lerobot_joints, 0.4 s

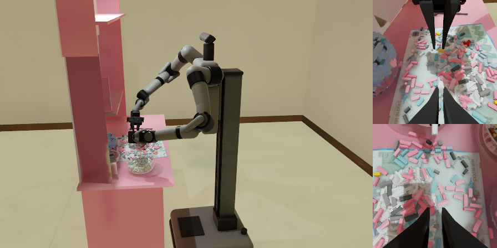R joints -36 55 -60 -103 12 8 -43, 450 -82 111, 4 63 -78, 100 3 8, 14. L joints -4 48 -29 -107 14 -7 -55, 443 31 128, 6 -92 -38, -100 -3 -7, 5. Torso joints 659. Base. Camera 440 1813 850, -15 -93 -34, -99 16 0
{"right_j1.pos": -35.8, "right_j2.pos": 54.7, "right_j3.pos": -59.8, "right_j4.pos": -103.1, "right_j5.pos": 11.6, "right_j6.pos": 8.4, "right_j7.pos": -43.3, "right_grip.pos": 15, "left_j1.pos": -3.8, "left_j2.pos": 47.7, "left_j3.pos": -28.6, "left_j4.pos": -106.8, "left_j5.pos": 14.3, "left_j6.pos": -6.8, "left_j7.pos": -55.3, "left_grip.pos": 5, "t1.pos": 659.4, "forward.pos": 0.0, "left.pos": 0.0, "turn_left.pos": 0.0}

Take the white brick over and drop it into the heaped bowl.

{"right_j1.pos": -41.2, "right_j2.pos": 54.0, "right_j3.pos": -64.4, "right_j4.pos": -102.8, "right_j5.pos": 2.6, "right_j6.pos": 18.8, "right_j7.pos": -45.7, "right_grip.pos": 14, "left_j1.pos": -2.3, "left_j2.pos": 58.9, "left_j3.pos": -26.0, "left_j4.pos": -111.6, "left_j5.pos": 18.1, "left_j6.pos": -6.8, "left_j7.pos": -53.7, "left_grip.pos": 0, "t1.pos": 659.4, "forward.pos": 0.0, "left.pos": 0.0, "turn_left.pos": 0.0}
